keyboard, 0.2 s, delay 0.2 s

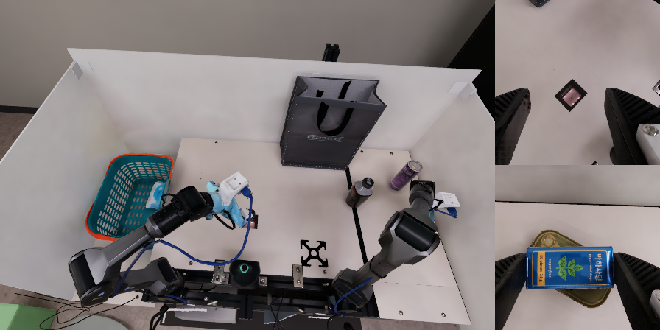R 673 893 376, 51 86 -2, -3 -1 -100, 78. L -3 735 357, 48 79 39, 63 0 -78, 69. Camera 1113, 2 83 56, 100 -2 0

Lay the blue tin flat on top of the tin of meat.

R> x41
